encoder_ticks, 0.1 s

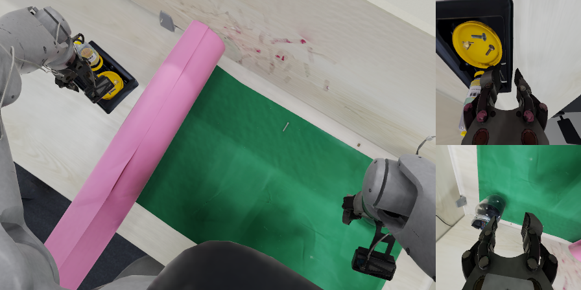R joints 40 -74 -54 -96 -128 -32 -49, 411 -156 195, 0 -12 -99, -31 95 -12, 53. L joints -9 -37 76 -53 75 -26 32, 347 603 37, 0 0 -100, -98 17 0, 25. Camera 175 44 1019, 23 15 -96, 56 -83 0
2506,1210,1439,957,590,1683,1491,53,1942,1622,2909,1449,2906,1750,2416,25

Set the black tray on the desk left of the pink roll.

2506,1210,1439,957,590,1683,1491,54,1815,1659,2955,1371,2951,1713,2407,26
